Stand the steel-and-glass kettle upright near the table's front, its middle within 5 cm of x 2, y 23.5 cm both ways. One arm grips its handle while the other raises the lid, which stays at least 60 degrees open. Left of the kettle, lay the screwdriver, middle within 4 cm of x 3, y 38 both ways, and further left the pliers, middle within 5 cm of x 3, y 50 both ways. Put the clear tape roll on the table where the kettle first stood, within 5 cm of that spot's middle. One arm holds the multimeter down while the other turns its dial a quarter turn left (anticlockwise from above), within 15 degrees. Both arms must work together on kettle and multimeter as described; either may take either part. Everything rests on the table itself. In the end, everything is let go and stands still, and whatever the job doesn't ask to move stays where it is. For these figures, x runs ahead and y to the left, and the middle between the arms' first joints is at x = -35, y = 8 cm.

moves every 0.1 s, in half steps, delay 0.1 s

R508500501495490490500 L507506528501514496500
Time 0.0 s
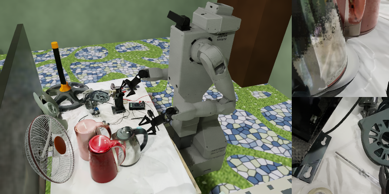C534 R454753639426563476443459571089e591742694 L493748522412535469467500594089e643740578

R513500505492478480500 L517514553501526492500
R510492512493474478500 L525518565500534489500
R505490521494476481500e458496544 L529520560498532487500
R507492509492474480500e461498532 L522516561498534489500
R509494505492476480500 L515512563499536491500
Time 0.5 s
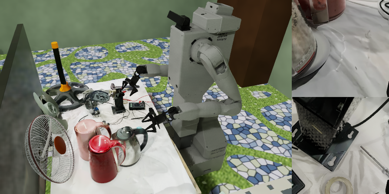C534 R460753639448573456422480559089e584740705 L497752538410542493492500600089e650737569

R512498502499472480500 L510512559499536491500
R509500512505470485500 L505512557497536490500
R510502508509470488491e444484550 L496510558498538493500
R514504503510468489491e446486538 L487504553497538497500
R515506495512468491488 L484506545494536498500
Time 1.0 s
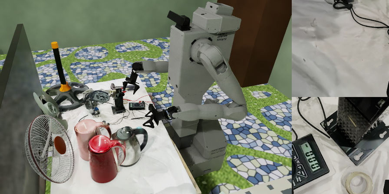C534 R467754637474580446407494535080e572737717 L497755555415547523526499597089e651736553

R515508495513466492492 L480506548494536498500
R510506502518468498488 L477504547494536498500
R508506501519468501492e442480532 L474502542494536498500
R512510496519468501487e445484523 L472500541496538499500
R510510491519470501491 L472502541496536499500
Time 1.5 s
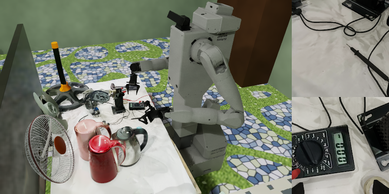C534 R474757633495587451400496504060e559732726 L493757571429550550557498582089e639737537

R511508493521468501487 L470502540494536500500
R504504499519468505492 L470500540496536501500
R503504497519468505487 L467502539496536501494
R506508496520468503491 L463502538496534501494
R506506494520470503487 L462504541496536501486
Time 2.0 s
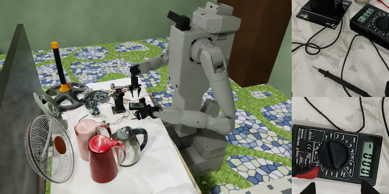C534 R482760629509594466404500473038e545727731 L487760585450551570581498559083e620739525

R501504496519470505492 L460504541496536501489
R492500499511482504500e441468517 L456506539497536503476
R482496504503496503500e458468521 L453506542497536503481
R478494513 L451506542499532502465
R483496511 L454502534499528502476
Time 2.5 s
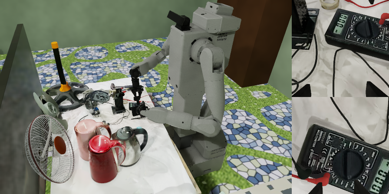C534 R483761629512596476408501460030e534722733 L480764598476553581596499530039e599740522

R490498503 L460502524499522502488
R492498504e483482511 L475498510499510502500
R493500502e480480514 L482500508499508502475
R493498508 L489504513500512500475
R492498504 L487508512498512499489
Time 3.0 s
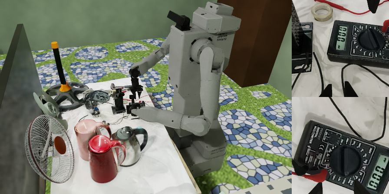C534 R482761629511596476408501460030e532720735 L475766602487553584599499516000e585739523

L481496510499508502500
L484496509499506502500
Re488484510 L488500509500508500500
Re487484512 L490504509500508500500
R498498506 L489500507499506502500
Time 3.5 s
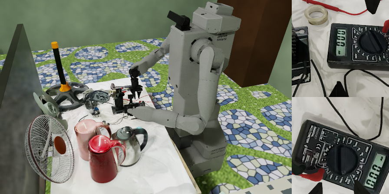C534 R483762629512596476408501460030e531719735 L472766605493553585600499508000e579739525

R497498503 L492498504
hold
hold
hold
hold
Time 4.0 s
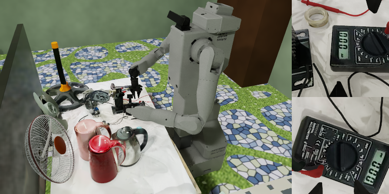C534 R482761629511596476408501461030e530718736 L471766606494553585600500507000e577739526

hold
hold
R504524489504500501500 L501508522506504500500
R508546477507498505500 L499514544511508500500
R505536481 L498512540509504499500
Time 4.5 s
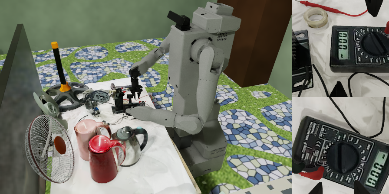C534 R483766628510597479408500460030e529718735 L471768608495551586600500505000e576739528

R502526482502500501500 L501508543509506499500
R496528488 L496506539511506500500
R497532490503500503500 L495512537509504499500
R503526492 L498512533506504500500
R504518495 L499510527506504500500
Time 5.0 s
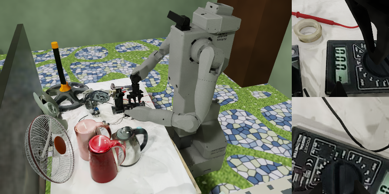C534 R484773625509598481409501459030e530722732 L471771618500545589600500500000e574741534

R498512499 L498510518
R500512500 L498510512
R498510499 L498506512504500501500
R501506498 L499508508
R503504499 L501514504
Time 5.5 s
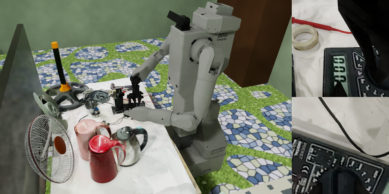C534 R483774625508598481408500460030e530722731 L470773620501543590600500499000e573742537

L499514502
R500502500500500500470 L499512502
R501502498500500500470 L500512500
R501504498500500500485 L500510500
R500502500500500500489 L503512499
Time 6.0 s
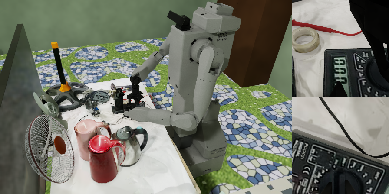C534 R483774625509598481409500460012e530722731 L470773621501541591600501499000e572742537

R498502499500500500489 L501510498
R498502499500500500489 L500510500
L500510500
L500508500
L502508501
L501510498
L500510500
L502510501
L503510499
L501510498
L501510498
L502510501
L500508500
L501510498
L503510499
R500502500502484501490 L502510501
R500502500501468503490 L501510498
R502504501504460501490 L501510498
R498502499503462503490 L502510501
R498502499503462503490 L501510498
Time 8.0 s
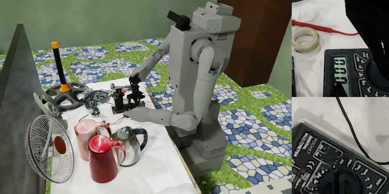C534 R483774625512598485422500438011e525720730 L470773621501541591600501498000e572742537

R498500499503460503490e458474504 L501510498
R499500497503460503490e456472503 L501510498
R500502500501462503490 L502510501
R499502497501462504490 L502510501
R499502497501462504490 L501510498
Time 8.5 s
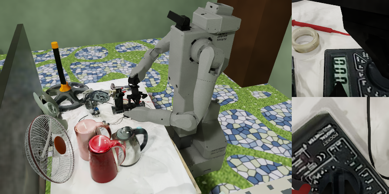C534 R483774625514599492448500414011e517716730 L470773621501541591600501498000e572742537

R499500497501460504490e468480499 L501510498
R501502496499462504490e466476500 L503510499
R499502497499462504490 L502508501
R499502496499462502490 L500510500
R501502496499462504490 L501510498
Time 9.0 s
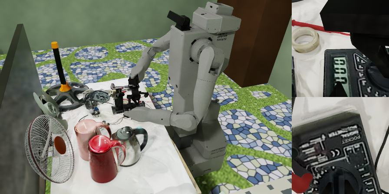C534 R483774626512599498482500402011e511712730 L470773621501541591600501498000e572742537

R501502496499462504490 L501510498
R501502496499462504490e473480499 L503510499
R502502494499460504490e472476501 L501508498
R500500494497460503490 L500508500
R502502494497462503490 L503510499
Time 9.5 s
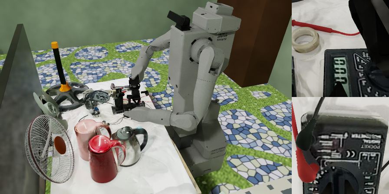C534 R483774626509600503518501402011e506709729 L470773621501541591600501498000e572742537

R504502495497462503490 L502510501
R504502495495462502490 L500510500
R505502493496478501490 L503510499
R505502493e491490501 L503510499
R505502493e491492501 L501510498
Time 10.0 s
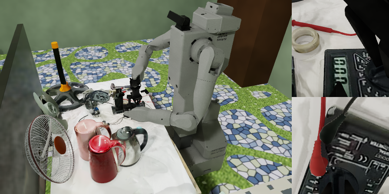C534 R483774626506600504541501409011e504707729 L470773621501541591600501498000e572742537

R505504493 L502508501
R506502494 L503510499
R506502494 L501510498
R505502493 L503510499
R506504494 L502510501
R506504494 L503510499
R505502493 L503508499
R505502493 L502510501
R505502493 L503510499
R506504494 L503508499
R506502494498502499514 L503508499
R506502494498502499514 L502508501
R506502496498502499512 L502508501
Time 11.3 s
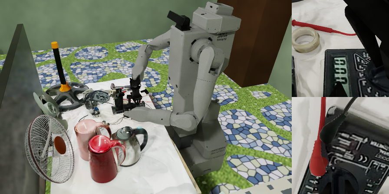C534 R483774625506600502540499408022e503706729 L470773621501541591600501499000e572742537

R503502503 L503508499
R501502504 L503508499
R501502503 L503508499
R503502503 L502510501
R501474504 L502486482
R500444506501502498500 L504462465
R493436514499518497500 L517450449500490500500
